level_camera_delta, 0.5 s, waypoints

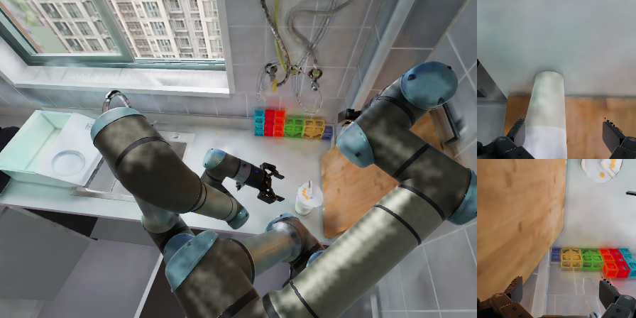R 308 563 454, 7 88 47, -99 1 14, 87. L 106 862 398, 81 58 -11, 12 2 99, 87. Camera 983, -6 85 53, 100 7 0

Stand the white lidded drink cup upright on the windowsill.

L498505476502508496500
